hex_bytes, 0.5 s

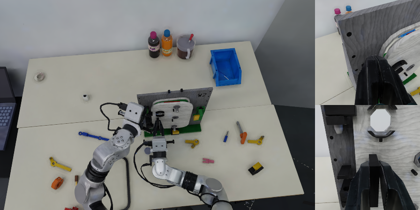R -17 841 334, -5 -14 99, 100 1 5, 10. L -59 736 349, 38 36 85, 91 1 -41, 0. Camera 1017, -2 90 44, 100 2 0

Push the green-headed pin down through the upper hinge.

800800800800800800FFF7DD7FC8028007F080BFFF
